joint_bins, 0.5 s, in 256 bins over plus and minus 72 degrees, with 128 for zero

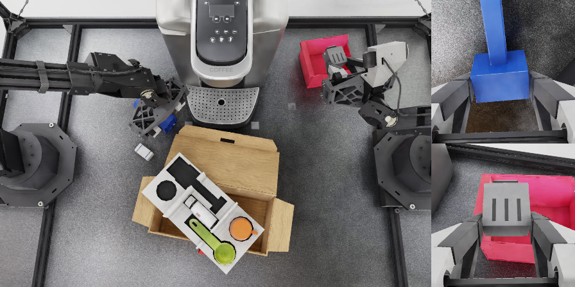R joints -15 -19 71 -98 48 141, 218 -258 133, 84 28 -46, 28 -96 -7, 38. L joints 20 10 33 -1 46 -119, 110 142 39, 0 -3 -100, 77 -64 2, 45. Camera -165 1 815, 27 2 -96, 1 -100 -2

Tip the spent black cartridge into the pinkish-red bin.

108 134 118 147 107 100 94 128 128 128 128 128 128 123
